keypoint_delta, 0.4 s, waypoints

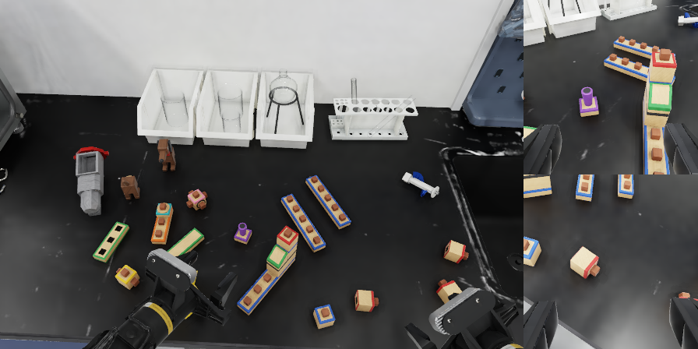R 272 594 212, -23 68 69, 84 -23 50, 68. L -90 617 306, 49 36 79, 85 0 -53, 65. Camera 766, 0 76 65, 100 0 0

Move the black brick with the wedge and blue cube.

R497498507497504488484509493 L517492510503489500513491499
